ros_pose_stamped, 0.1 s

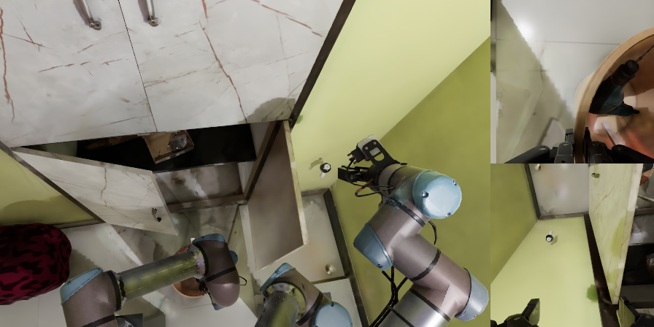R 370 -379 1212, 49 -5 -87, 3 100 -3, 87. L 256 -52 79, -1 12 -99, -7 99 12, 12. Camera 102 25 1999, 35 -13 -93, -10 -99 10
right_pose: {position: {x: 0.3702, y: -0.3792, z: 1.2121}, orientation: {x: 0.012, y: 0.967, z: -0.021, w: 0.252}}
right_gripper: {position: 0.0871}
left_pose: {position: {x: 0.2563, y: -0.0523, z: 0.0791}, orientation: {x: 0.037, y: -0.998, z: -0.060, w: 0.001}}
left_gripper: {position: 0.0125}

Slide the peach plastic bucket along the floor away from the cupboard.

left_pose: {position: {x: 0.2568, y: -0.0572, z: 0.0775}, orientation: {x: 0.037, y: -0.998, z: -0.059, w: 0.001}}
left_gripper: {position: 0.0002}
